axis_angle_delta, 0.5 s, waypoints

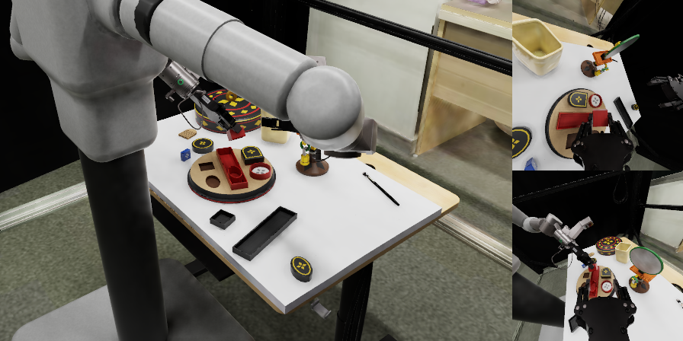R 328 -129 214, 17 92 -35, 94 -26 -23, 55. L 316 23 133, 43 -63 -65, -24 -77 58, 35. Camera -359 -932 783, 51 66 -55, 79 -61 0

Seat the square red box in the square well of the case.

right position: -0.6 4.0 -1.7; rotation: 0.83 -0.49 0.28 19.8; gripper: 5.4
left position: 0.4 -1.3 3.0; rotation: -0.95 0.22 0.21 22.0; gripper: 0.0
